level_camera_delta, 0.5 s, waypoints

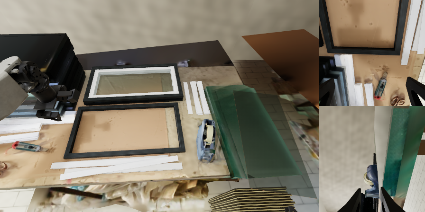R 508 725 32, -8 0 100, 1 100 0, 24. L -392 523 361, 0 100 6, 6 6 -100, 90. Base. Head 0 54. Camera 807, 0 81 59, 100 -1 0

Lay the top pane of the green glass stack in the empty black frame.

R511525502499515499500 L500500500500500500499 B500500500
